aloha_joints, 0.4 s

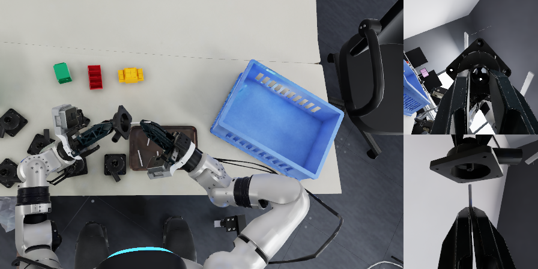R joints -83 -65 113 -30 -59 60 -27, 295 -16 211, 58 77 26, -71 33 62, 2. L joints -35 25 3 23 -84 59 -55, 304 54 187, 31 -78 55, -45 39 81, 17. Camera 141 3 860, 20 -19 -96, -6 -98 18
[-0.611, 0.430, 0.049, 0.399, -1.466, 1.022, -0.958, 0.20, -1.453, -1.128, 1.971, -0.528, -1.027, 1.043, -0.477, 0.02]

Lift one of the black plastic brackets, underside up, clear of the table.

[-0.611, 0.431, 0.049, 0.399, -1.466, 1.022, -0.958, 0.00, -1.452, -1.083, 1.971, -0.509, -1.038, 1.062, -0.448, 0.00]
